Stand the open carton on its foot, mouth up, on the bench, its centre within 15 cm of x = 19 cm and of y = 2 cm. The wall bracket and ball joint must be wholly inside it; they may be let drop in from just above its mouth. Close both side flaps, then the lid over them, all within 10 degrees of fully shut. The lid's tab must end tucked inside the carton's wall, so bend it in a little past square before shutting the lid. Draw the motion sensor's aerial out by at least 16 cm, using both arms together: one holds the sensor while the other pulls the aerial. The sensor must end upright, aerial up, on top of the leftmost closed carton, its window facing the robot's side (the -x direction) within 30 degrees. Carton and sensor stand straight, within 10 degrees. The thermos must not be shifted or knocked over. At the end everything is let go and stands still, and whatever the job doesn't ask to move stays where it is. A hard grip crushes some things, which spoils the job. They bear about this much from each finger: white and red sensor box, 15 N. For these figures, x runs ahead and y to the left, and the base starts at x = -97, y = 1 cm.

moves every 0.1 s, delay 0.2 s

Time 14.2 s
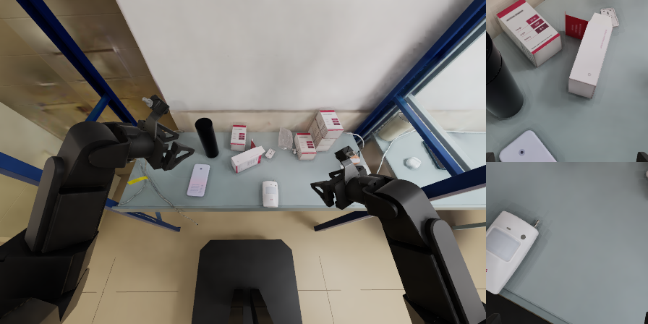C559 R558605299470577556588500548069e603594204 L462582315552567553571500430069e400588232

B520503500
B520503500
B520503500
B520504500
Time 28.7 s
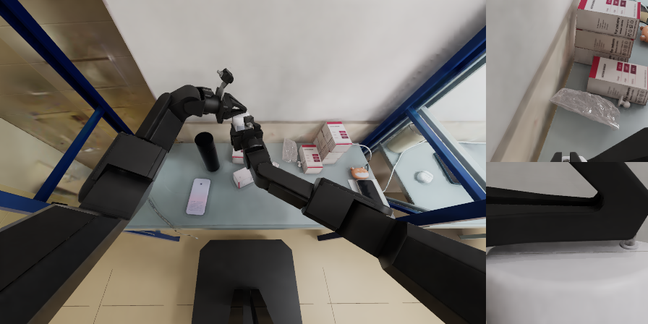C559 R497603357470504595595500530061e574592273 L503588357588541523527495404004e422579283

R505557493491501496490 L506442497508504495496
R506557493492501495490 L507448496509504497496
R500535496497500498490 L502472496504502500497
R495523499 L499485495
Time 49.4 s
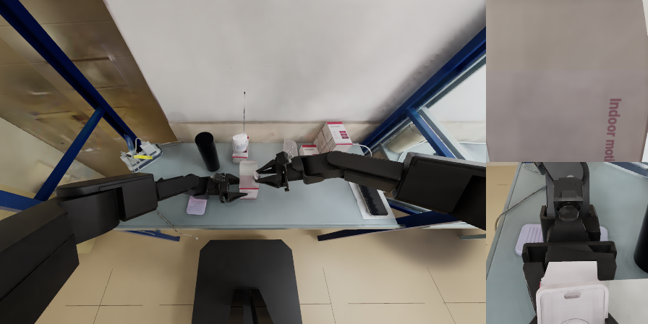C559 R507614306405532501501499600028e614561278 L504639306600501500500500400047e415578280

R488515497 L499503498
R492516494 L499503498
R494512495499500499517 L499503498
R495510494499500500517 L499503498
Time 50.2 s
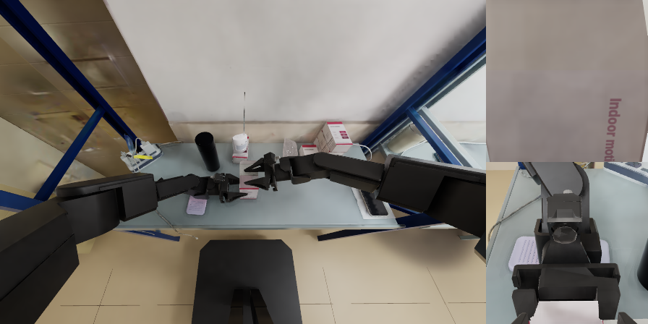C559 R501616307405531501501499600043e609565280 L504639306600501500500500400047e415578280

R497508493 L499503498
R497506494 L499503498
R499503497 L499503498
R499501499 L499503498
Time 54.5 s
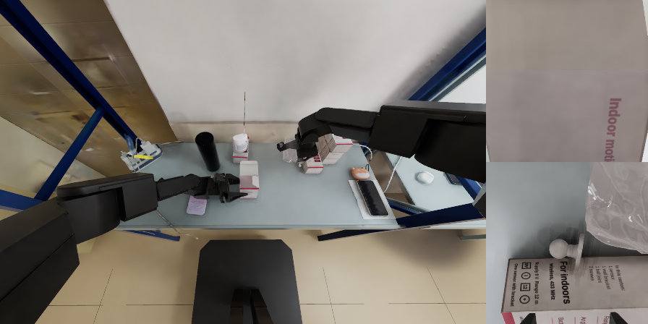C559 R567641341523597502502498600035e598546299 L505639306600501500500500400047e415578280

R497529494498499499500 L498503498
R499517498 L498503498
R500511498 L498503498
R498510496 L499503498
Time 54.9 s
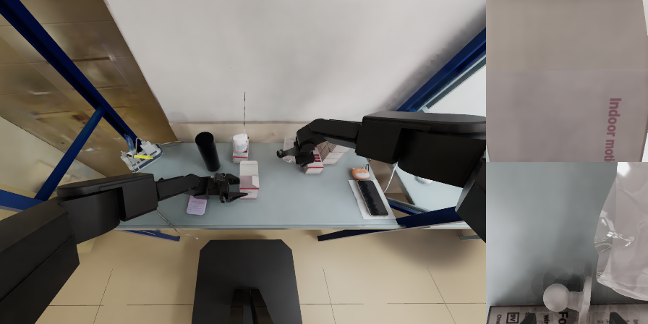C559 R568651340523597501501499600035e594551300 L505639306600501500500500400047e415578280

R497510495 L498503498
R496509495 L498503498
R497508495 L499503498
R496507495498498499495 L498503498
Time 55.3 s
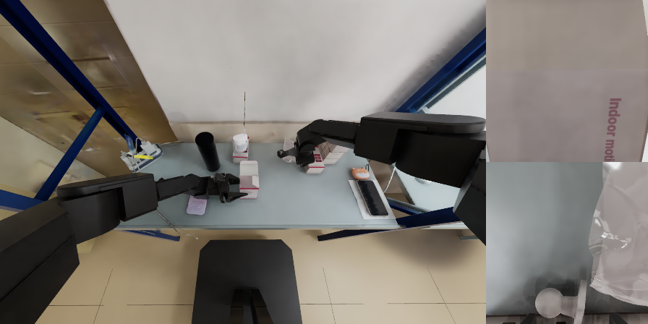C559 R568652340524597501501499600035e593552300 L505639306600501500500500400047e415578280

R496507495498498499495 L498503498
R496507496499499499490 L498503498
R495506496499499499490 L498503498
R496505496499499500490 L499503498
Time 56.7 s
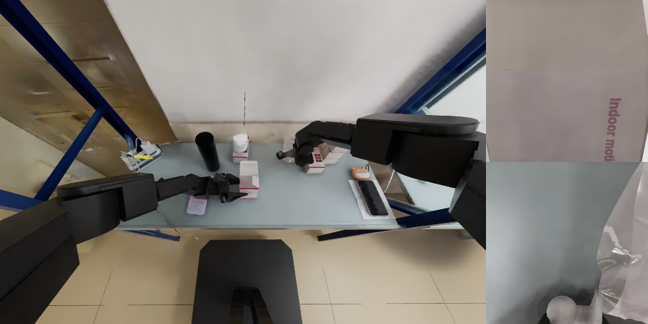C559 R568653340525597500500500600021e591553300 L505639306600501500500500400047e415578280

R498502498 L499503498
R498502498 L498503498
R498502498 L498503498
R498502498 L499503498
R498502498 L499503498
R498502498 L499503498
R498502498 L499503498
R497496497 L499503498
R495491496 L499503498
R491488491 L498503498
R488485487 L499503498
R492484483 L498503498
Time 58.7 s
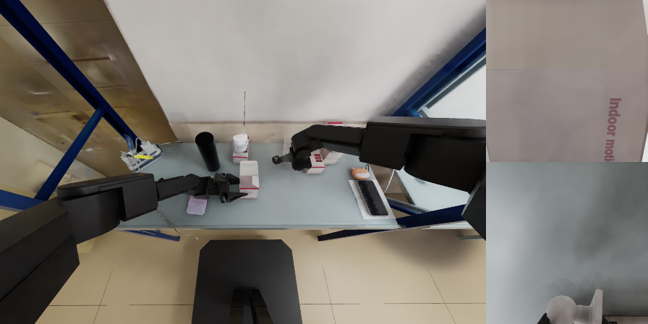C559 R562648332526597500499500600021e597552297 L505639306600501500500500400047e415578280

R501497501 L499503498
R500498501 L499503498
R501498501 L499503498
R501499501 L498503498
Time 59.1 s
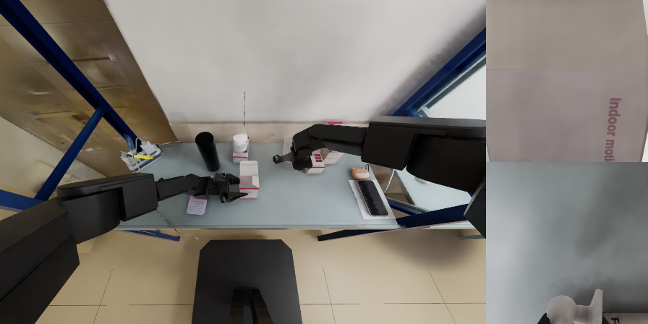C559 R562648332525597500500500600021e599551297 L505639306600501500500500400047e415578280

R500499501 L499503498
L499503498
L499503498
R494488496500500505500 L498503498
R488477491500500511500 L498503498
R481462485501499518500 L498503498
R474452484502499523500 L499503498
R463452481502498527500 L499503498
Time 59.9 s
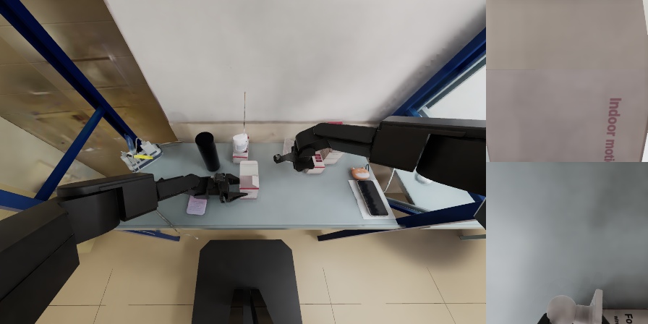C559 R559642327512599498501502600020e605549293 L505639306600501500500500400047e415578280

R457459477502498529500 L499503498
R451470471501498530500 L498503498
R450477465500499530500 L498503498
R450485459498498529500e510525476 L499503498
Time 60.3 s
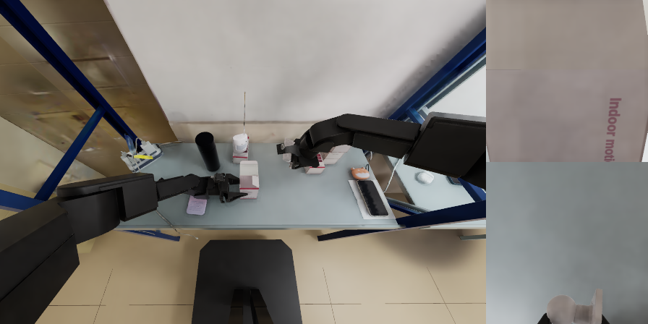C559 R543623321471596502500498600020e616546285 L505639306600501500500500400047e415578280

R451483461499498529500e507528477 L499503498
R461486472500499523500 L499503498
R471489478500499517500 L499503498
R486495490501500509500 L499503498
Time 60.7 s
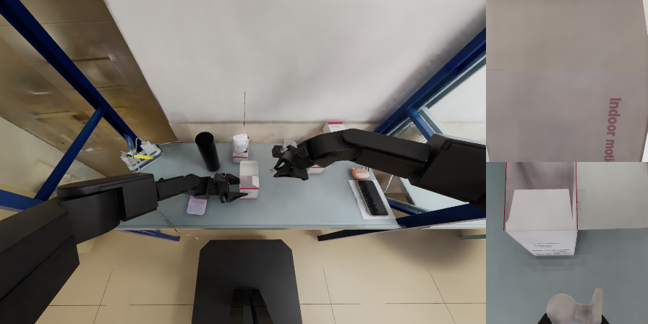C559 R523617307435576499500500600020e620552278 L505639306600501500500500400047e415578280

R495501494 L499503498
R500503498 L499503498
R500503499 L498503498
R500503499 L498503498
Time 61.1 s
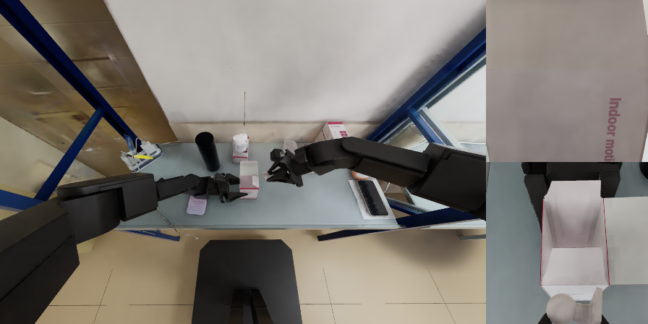C559 R520615305429571500500500600020e620555276 L505639306600501500500500400047e415578280

R500503499 L499503498
R499502498 L499503498
R500502499 L499503498
R499501499 L499503498
L499503498
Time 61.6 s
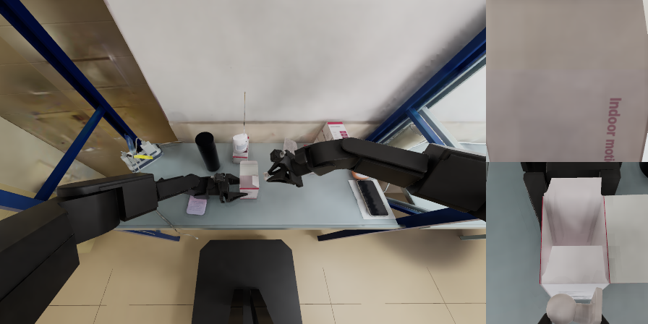C559 R520615305430571500500500600020e620556276 L505639306600501500500500400047e415578280

L499503498
L499503498
L499503498
R491500500500499498500 L499503498
R483500500500499497500 L498503498
R466497499499498497500 L498503498
R456495499499497496500 L499503498
R461500498500497498500 L499503498
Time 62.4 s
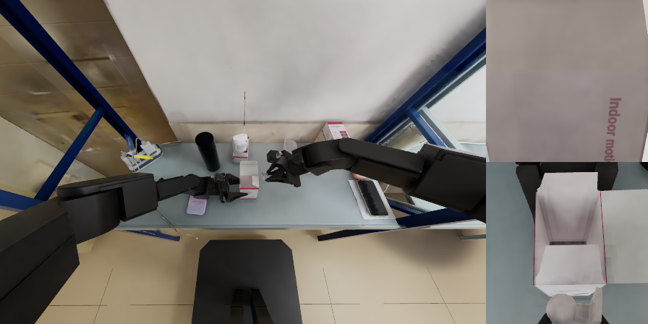C559 R516617306434575501501499600020e616558278 L505639306600501500500500400047e415578280

R472504502 L499503498
R488510503 L499503498
R495512505 L498503498
R497509504499500498514 L498503498
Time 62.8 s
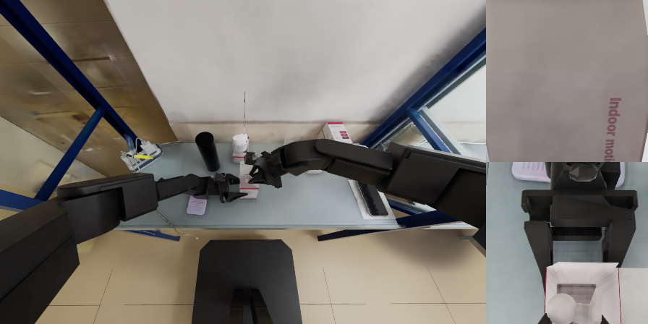C559 R504617305435576499498499600020e608562284 L505639306600501500500500400047e415578280

R498508502499500499514 L498503498
R498505501499500499510 L499503498
R499504501 L498503498
R498503501 L498503498
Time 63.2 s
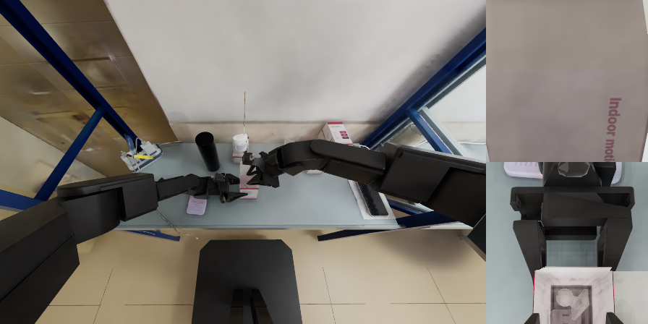C559 R504619305435576500499500600032e607563284 L505639306600501500500500400047e415578280

R498503501 L498503498
R498503501 L498503498
L499503498
L498503498
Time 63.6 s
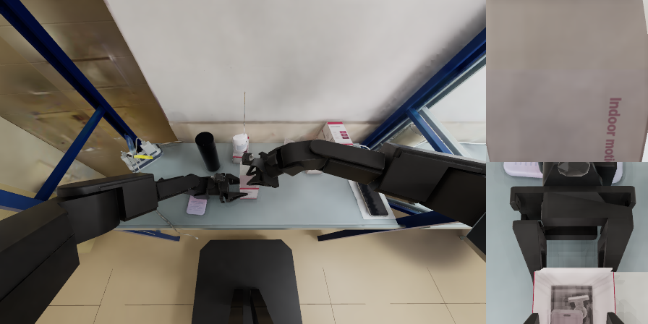C559 R504620305436577499499500600032e606563284 L505639306600501500500500400047e415578280

L498503498
L498503498
L498503498
L498503498
L499503498
L499503498
R497490499501500493495 L499503498
R494481499501500487495 L498503498
R480470497502498492490 L498503498
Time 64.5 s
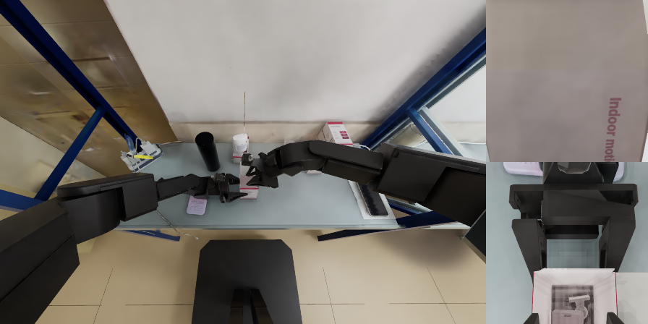C559 R506622306442582499501501600031e604563286 L505639306600501500500500400047e415578280

R474472498502498495490 L499503498
R475485494500498498490 L499503498
R475491495501498501490 L498503498
R484501498501499501492 L499503498
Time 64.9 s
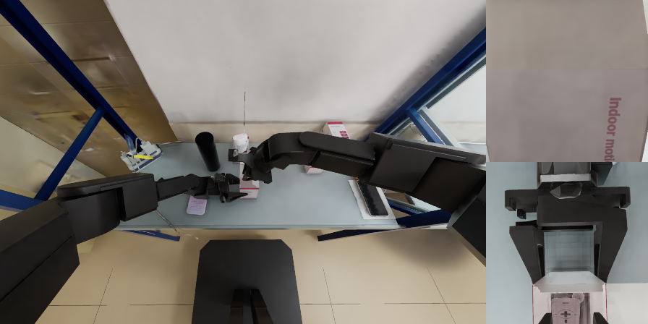C559 R498615305451587500500500600017e598562291 L505639306600501500500500400047e415578280

R491509500501499501494 L498503498
R498516503500500500495 L498503498
R500518503500501499495 L499503498
R506514500 L498503498
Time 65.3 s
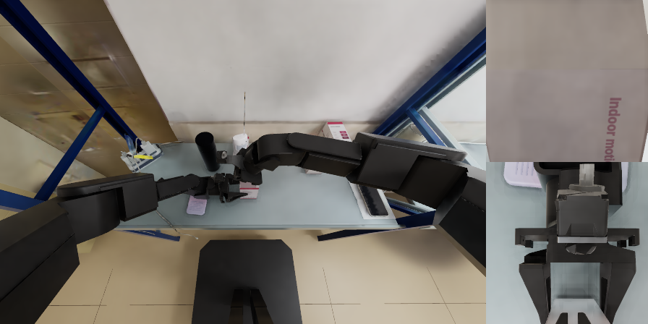C559 R493616305450587499498500600000e594563293 L505639306600501500500500400047e415578280

R513509496 L499503498
R519507499 L498503498
R523507501500501499505e519501488 L499503498
R522511501e517503487 L499503498
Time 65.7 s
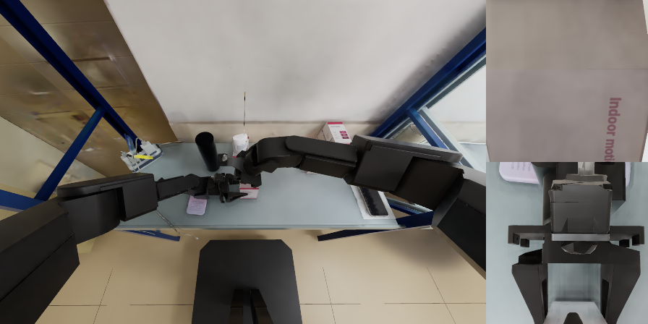C559 R494619305450586499498500600000e594564292 L505639306600501500500500400047e415578280

R517512500 L499503498
R513508502 L498503498
R511505504 L499503498
R510494503 L498503498
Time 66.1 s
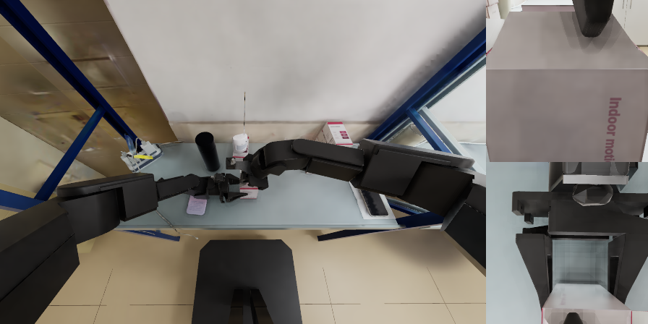C559 R499622304450587498497500600000e598565290 L505639306600501500500500400047e415578280

R511485502 L499503498
R517482502 L499503498
R519483501 L498503498
R522490504 L498503498
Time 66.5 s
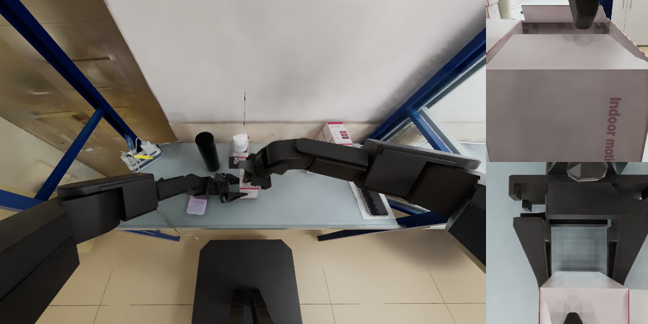C559 R502621304451587498498501600000e600564289 L505639306600501500500500400047e415578280

R522496505 L498503498
R514504504 L499503498
R508510504 L498503498
R504513503 L498503498
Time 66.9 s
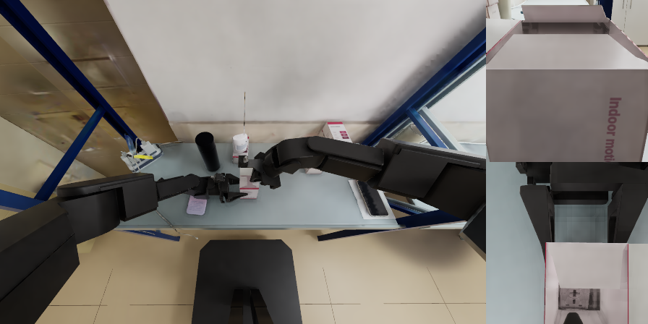C559 R508620304451587498498501600000e605562287 L505639306600501500500500400047e415578280

R504515503 L498503498
R504511499 L499503498
R502507497 L498503498
R502493498 L498503498
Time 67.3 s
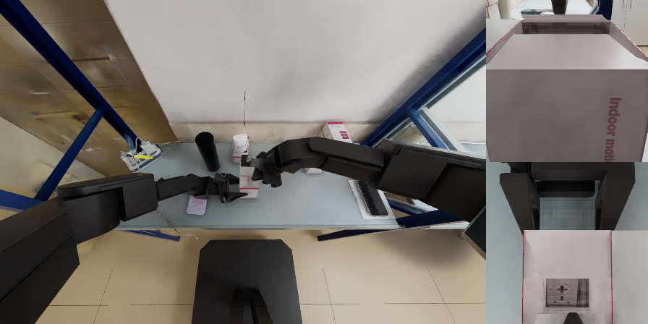C559 R509623306451587500499500600000e605562286 L505639306600501500500500400047e415578280

R503483498 L498503498
R501479509503496508500 L498503498
R500479521508493516500e512492496 L498503498
R509487544512493519500e512492496 L499503498
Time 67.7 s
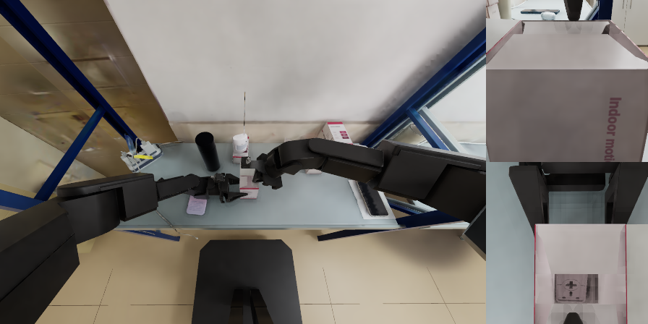C559 R507620303446584495494501600000e606562286 L505639306600501500500500400047e415578280

R513494554512493522500 L498503498
R514501548510496516500 L499503498
R512501539508498511500 L498503498
R506499528507496511500 L499503498
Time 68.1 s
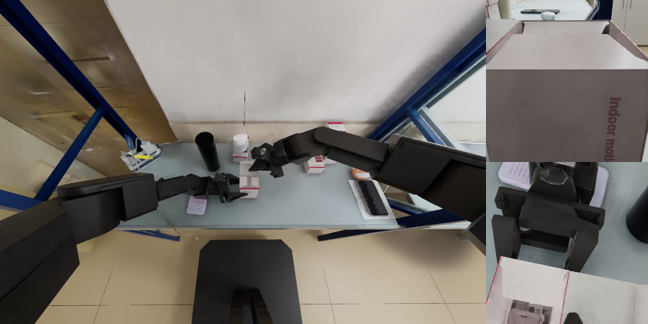C559 R507617317424565498483482597000e607560286 L505639306600501500500500400047e415578280

R503499527507497511500 L499503498
R500502527510496513500 L499503498
R500507526512495515500 L499503498
R502514515508497510500 L499503498
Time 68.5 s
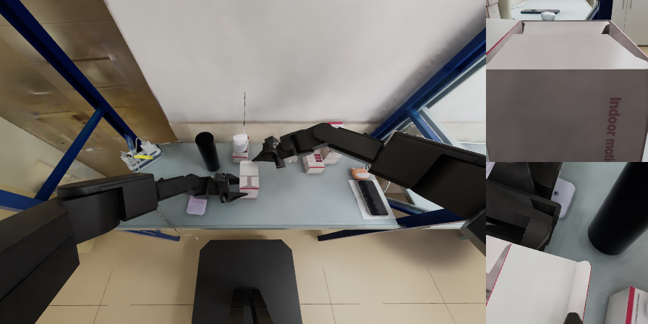C559 R508617325413550498479467592000e606560287 L505639306600501500500500400047e415578280

R503519504504499503500 L498503498
R502513491 L499503498
R501509483 L498503498
R501504480 L498503498
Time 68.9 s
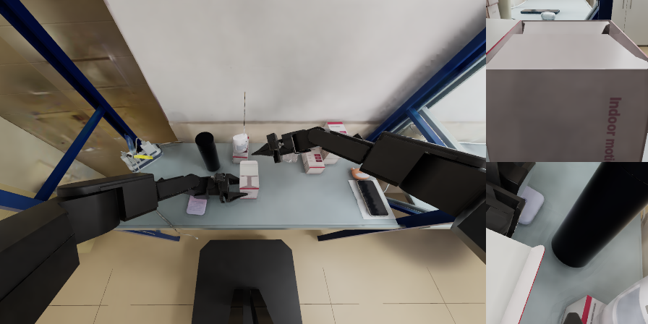C559 R508620330409541500480457588000e603562287 L505639306600501500500500400047e415578280

R501499479 L499503498
R506500481 L499503498
R507500481e513506484 L498503498
R516498485495502501500e516503484 L498503498
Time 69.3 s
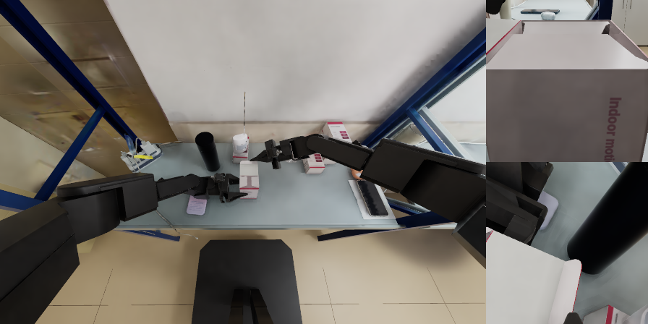C559 R507622324409542499479456588000e605564285 L505639306600501500500500400047e415578280

R525496491491504501500 L499503498
R533500496488506500500 L499503498
R531504499488507500500 L499502498
R524514499482510499500 L499503498
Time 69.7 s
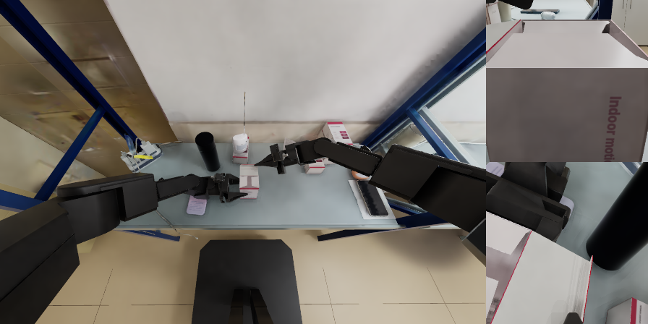C559 R513621320409541497482466593000e609565281 L505639306600501500500500400047e415578280

R521523500477512498500 L499502498
R518525501480511498500 L498502498
R514521502485509499500 L499502498
R506510501492505500500 L499502498
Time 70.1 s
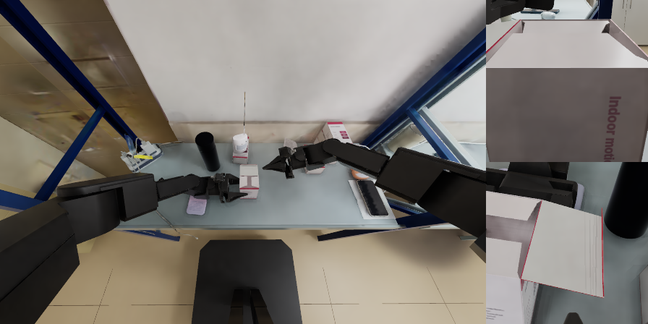C559 R521627319409542498494493600000e611565279 L505639306600501500500500400047e415578280

R501503501498502500500 L499502498
L499502498
L499502498
L499502498
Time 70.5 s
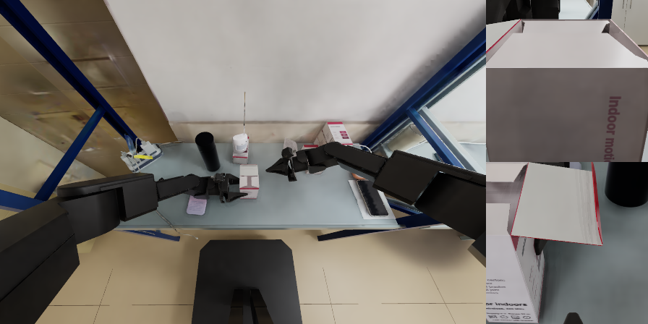C559 R522630319409542498498499600000e610566278 L505639306600501500500500400047e415578280

L499502498
L499502498
L498502498
L499502498
L499502498
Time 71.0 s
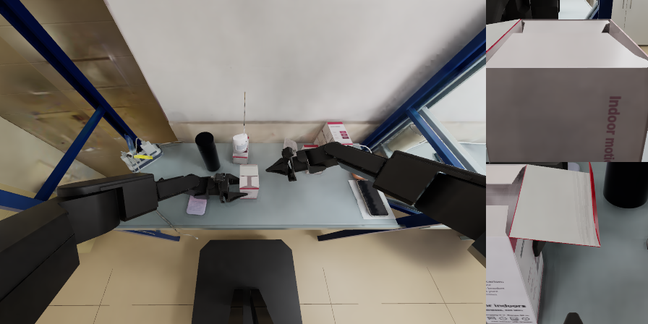C559 R522630319409542499498500600000e610567278 L505639306600501500500500400047e415578280

L499502498
L499502498
L499502498
R488504499500501503500 L498502498
R476508498499501505500 L498502498
R468508496499499503500 L499502498
R469506498 L499502498
R483495502 L499502498
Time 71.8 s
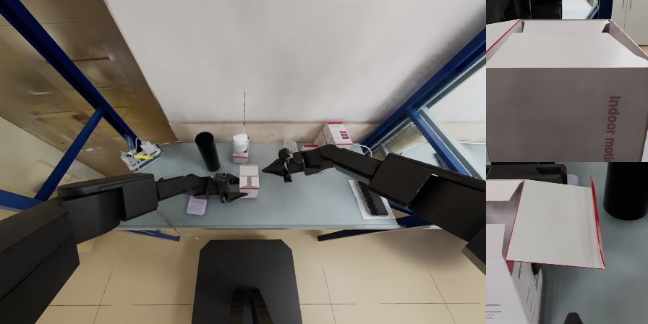C559 R514631318407537499499500600000e607569278 L505639306600501500500500400047e415578280

R491485501 L498502498
R497477502 L499502498
R498470503 L499502498
R503471499 L499502498
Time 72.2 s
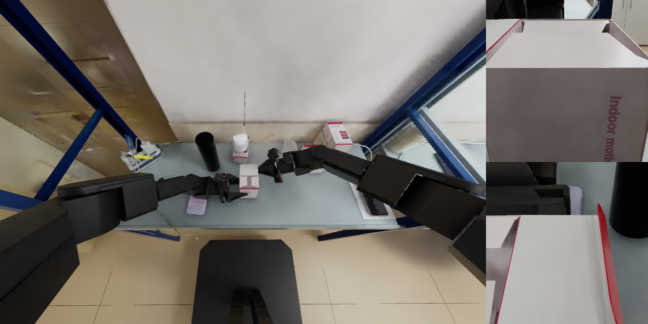C559 R509628318408538499499502600000e605571279 L505639306600501500500500400047e415578280

R504470498 L499502498
R504474491 L498502498
R504479486e516497486 L498502498
R504488479e514502483 L499502498
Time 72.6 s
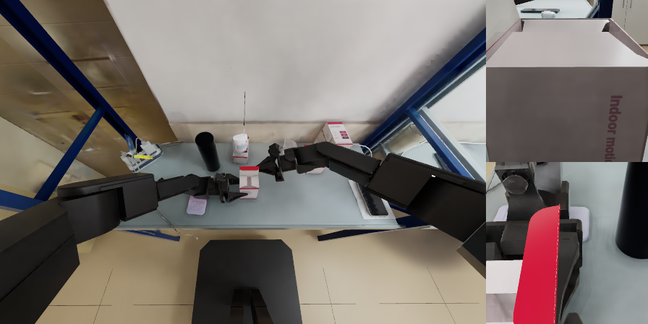C559 R509619315407538499499501600000e609569277 L505639306600501500500500400047e415578280

R503497474 L499502498
R504506474 L499502498
R504509479 L499502498
R505511486 L500502498
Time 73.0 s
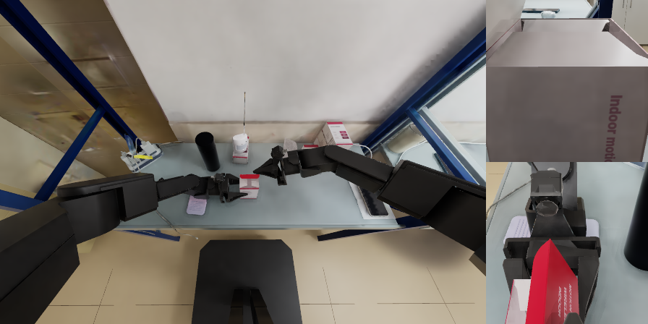C559 R509616308407536499500501600000e613570272 L505639306600501500500500400047e415578280

R505512490 L500501498
R505513493 L499502498
R505514495 L500502498
R505515498 L500502498
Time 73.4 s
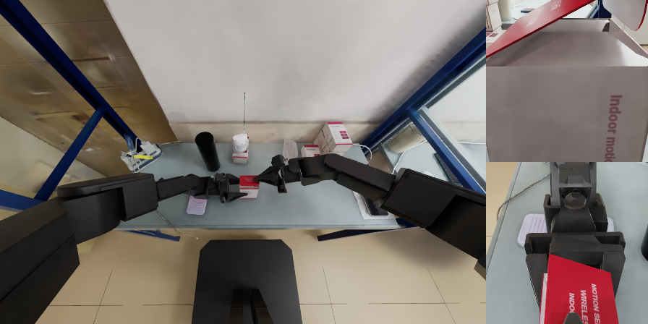C559 R509618304407536499499500600000e613571269 L505639306600501500500500400047e415578280

R504516499 L499502498
R504514500 L499502498
R503511500 L499502498
R503509500 L500501498
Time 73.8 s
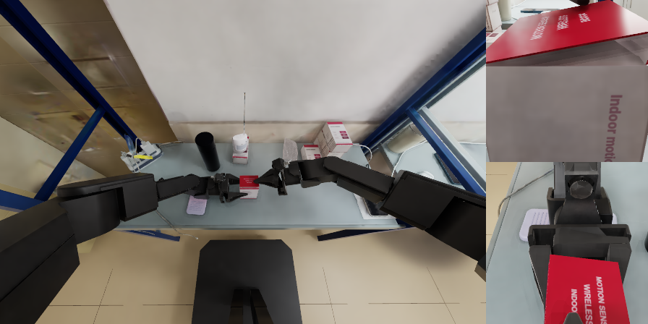C559 R509621304407536499499500600000e613572269 L505639306600501500500501400047e415578280

R503509499 L500502498
R502508499 L500501498
R502508499 L500501498
R502506499 L500502498
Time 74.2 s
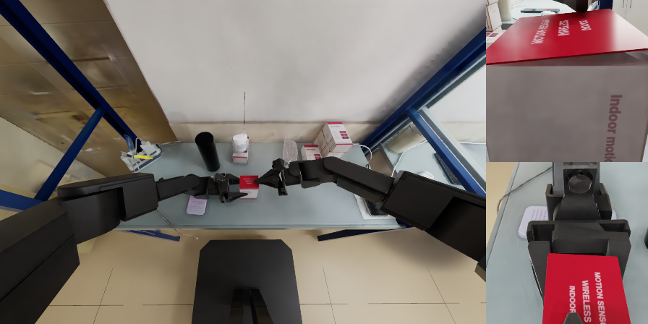C559 R510621304407536500499499600000e613572268 L505639306600501500500501400047e415578280

R501504500 L500501498
R501503500 L500502498
R501503500 L499502498
R500503500 L499502498
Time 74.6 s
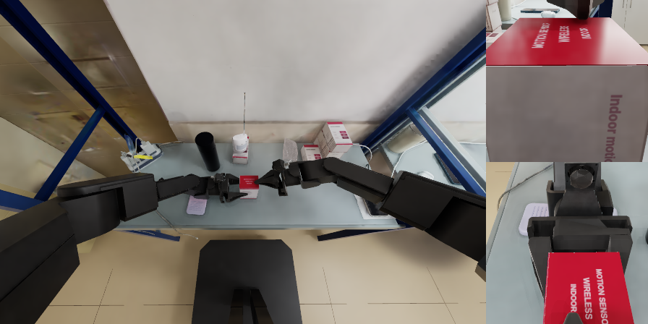C559 R510622304407537499499500600000e614572268 L505639306600501500500501400047e415578280

R500503500 L499502498
R501503500 L500501498
R501503500 L500501498
R501503500 L500501498
R501503500 L500501498
R501503500 L500501498
R501503500 L500501498
R501493500 L500501498
R501483500 L500501498
R506475500500500500540 L500501498500500500538
R510466500501500502540 L500501498500500500538
R516463502502500503540 L503495498499501498526
R518460505503500503539 L504491502500501498507
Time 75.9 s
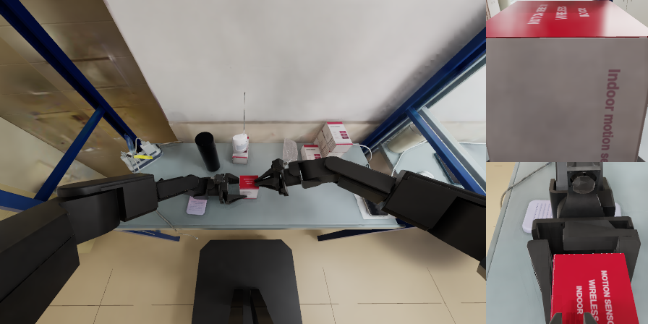C559 R511620302408540498499503600031e616570268 L504642305600504500500500400078e415578280

R518457508503500503527 L497489503
R518457507503500503512 L489489503
R511468506503500502500 L476486503
R504478504503500502500 L466484505
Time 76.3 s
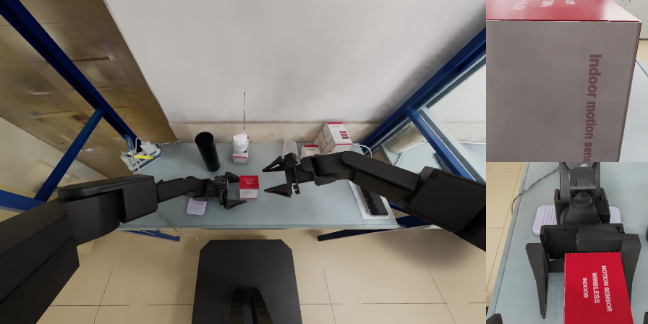C559 R518610302408539498499503600069e621565266 L503641304600503499499499400084e413577279

R498483502502499503500 L464475506
R498483502502499503500 L466468506
R499484503502500503500 L475464505503500498500
R499484503502500503500 L483465505502500498500
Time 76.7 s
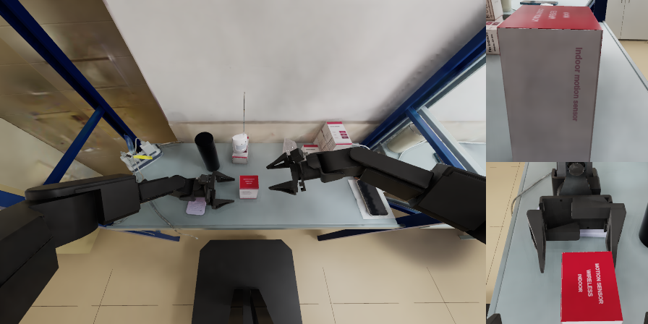C559 R519609302408540498499502600069e623562266 L489637303600504499500498400084e405572277

R500488503 L494474505502501498500
R501493503 L500481507503501497500
R501496501 L503488507
R501498500 L503490506
